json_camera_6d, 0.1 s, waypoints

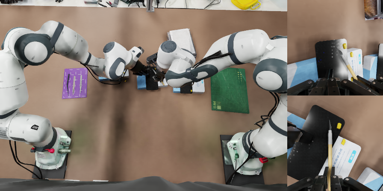R 107 -96 1182, -1 34 94, 87 -47 18, 7. L 28 -128 1203, 56 30 77, 83 -19 -53, 1. Camera 1118, 0 -36 -93
{"right": {"position": [0.107, -0.096, 1.182], "rotation": [-0.500, -0.814, 0.294, 0.866, -0.467, 0.179], "gripper": 0.007}, "left": {"position": [0.028, -0.128, 1.203], "rotation": [0.020, -0.935, 0.355, 0.825, -0.185, -0.533], "gripper": 0.001}}

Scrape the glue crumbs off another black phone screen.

{"right": {"position": [0.107, -0.096, 1.182], "rotation": [-0.497, -0.817, 0.292, 0.868, -0.465, 0.175], "gripper": 0.000}, "left": {"position": [0.029, -0.125, 1.208], "rotation": [0.018, -0.930, 0.366, 0.824, -0.194, -0.533], "gripper": 0.000}}
